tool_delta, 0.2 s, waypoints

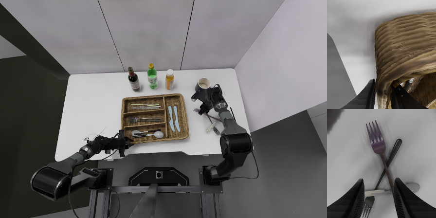R 254 891 333, 8 100 4, 69 -8 72, 32. L -182 944 142, 52 84 16, -9 -13 99, 17. Camera 1012, 1 94 35, 100 -1 0

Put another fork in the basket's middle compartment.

R474511497504501486501 L500500500500500500491
